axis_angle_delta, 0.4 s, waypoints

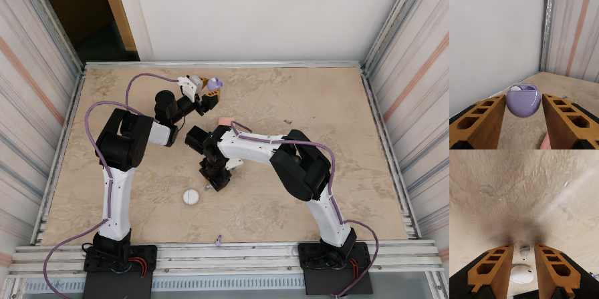R 234 43 13, -7 11 -99, -78 -62 -1, 29. L 514 45 154, 64 -76 7, -77 -64 2, 49. Camera -177 17 950, 49 -1 -87, -2 -100 1

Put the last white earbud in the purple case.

right position: -0.6 -0.2 1.1; rotation: -0.35 0.93 0.08 1.3; gripper: 1.2
left position: 0.0 0.0 0.0; rotation: -0.26 0.96 -0.02 0.1; gripper: 0.6
